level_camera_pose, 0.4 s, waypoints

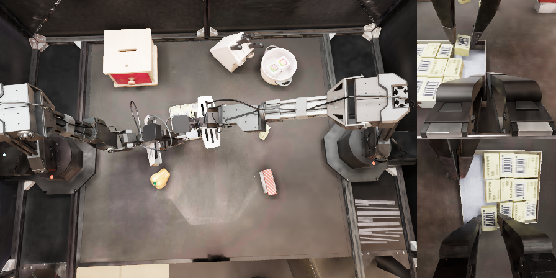R -30 879 239, -35 93 14, -16 -20 97, 19. L -88 890 196, 90 43 13, 15 -1 -99, 1. Camera 917, 0 98 22, 100 0 0
R493720310465593514484480597019 L478722299590543513515499401001

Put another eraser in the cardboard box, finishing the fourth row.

R492722310467593514484480597005 L478722299590542513515499401000
